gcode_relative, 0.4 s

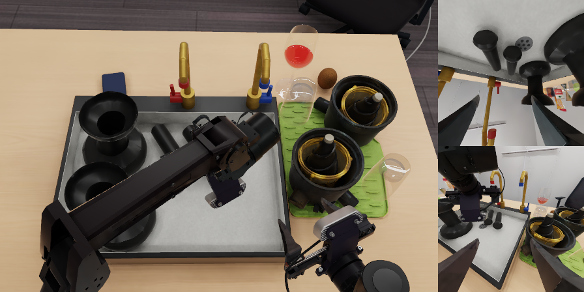R 238 -167 186, 88 43 -21, 44 -90 0, 87. L 383 30 165, 54 31 -78, -51 86 -1, 87. Camera -5 8 853, 50 -3 -87, -1 -100 3

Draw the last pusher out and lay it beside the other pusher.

T1 G91 G1 X0.0 Y0.0 Z0.0 A0.0 B0.0 C0.0 S87.6
T2 G91 G1 X-3.5 Y18.2 Z26.7 A0.0 B0.0 C0.0 S87.8
